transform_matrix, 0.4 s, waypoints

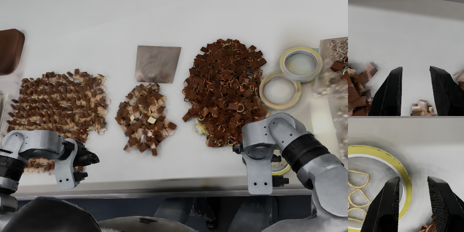R 195 -146 20, -18 14 -97, -12 98 16, 24. L 151 282 86, -14 -4 -99, -27 96 0, 24. Camera 133 -208 705, 23 38 -90, 11 -93 -36
right matrix: -0.976 -0.125 -0.178 0.195 -0.150 0.979 0.136 -0.146 0.157 0.159 -0.975 0.020; gripper: 0.024
left matrix: -0.953 -0.266 -0.144 0.151 -0.264 0.964 -0.036 0.282 0.149 0.004 -0.989 0.086; gripper: 0.024

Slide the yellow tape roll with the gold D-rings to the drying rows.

right matrix: -0.974 -0.121 -0.191 0.182 -0.149 0.979 0.142 -0.120 0.170 0.166 -0.971 0.020
left gripper: 0.023
